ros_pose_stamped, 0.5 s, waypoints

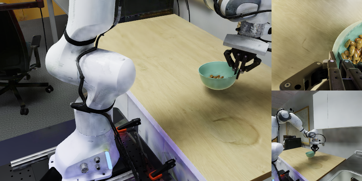R 554 -6 93, -4 5 -100, -53 84 7, 7. Camera -209 -665 642, 39 74 -55, 89 -46 0
pose: {position: {x: 0.5535, y: -0.0057, z: 0.0927}, orientation: {x: 0.277, y: -0.960, z: -0.032, w: 0.014}}
gripper: {position: 0.0074}

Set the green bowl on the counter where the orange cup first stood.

pose: {position: {x: 0.5533, y: -0.0052, z: 0.0602}, orientation: {x: 0.277, y: -0.960, z: -0.032, w: 0.014}}
gripper: {position: 0.0000}
